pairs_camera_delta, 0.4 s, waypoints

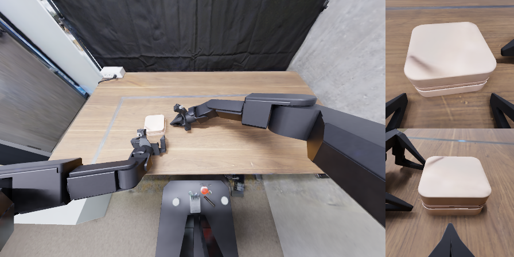R -106 -24 561, -90 28 33, -10 -87 49, 0. L -195 43 538, 2 -54 84, 100 2 -1, 99. Base. Camera 507, 0 -50 -87

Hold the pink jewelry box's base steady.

R: position x=-1 y=+1 z=+0 rotation rx=+0.0 ry=+0.2 rz=+0.0 | L: position x=+3 y=-11 z=+9 rotation rx=-0.5 ry=+0.6 rz=+0.2 grip=+1 | base forward=+0 left=+0 turn_left=+0.0
